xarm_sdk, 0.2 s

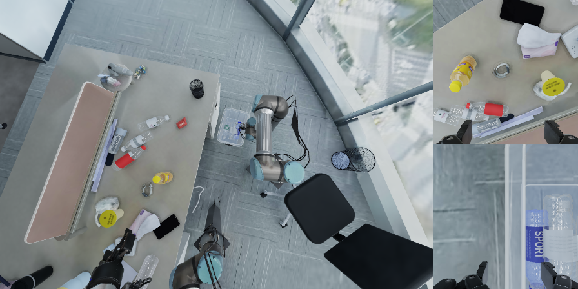R 353 -541 -555, 0 0 -100, 87 49 0, 68. L 373 370 430, 48 1 -88, -3 100 0, 87. Camera 304 -52 994, 10 -11 -99, -72 -69 0
right.set_servo_cartesian([353.3, -540.7, -555.0, 180.0, -0.1, 119.3])
right.set_gripper_position(661)
left.set_servo_cartesian([372.8, 370.2, 429.7, 180.0, 28.4, -178.5])
left.set_gripper_position(849)

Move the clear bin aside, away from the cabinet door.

right.set_servo_cartesian([354.2, -541.9, -553.6, 180.0, 0.0, 119.4])
right.set_gripper_position(618)
